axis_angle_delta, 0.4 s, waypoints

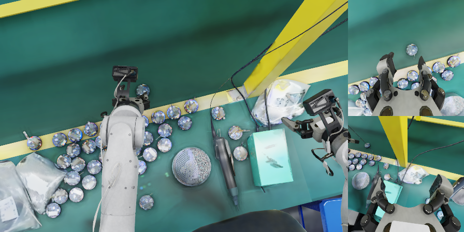R 356 -343 221, 78 21 -59, 27 -96 1, 121. L 534 86 75, 57 -15 -81, -28 -96 -2, 59. Camera 235 35 1176, 18 -5 -98, -24 -97 0

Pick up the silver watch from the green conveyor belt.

left position: 1.1 -1.6 -1.7; rotation: 0.16 0.95 -0.27 4.5; gripper: 5.8
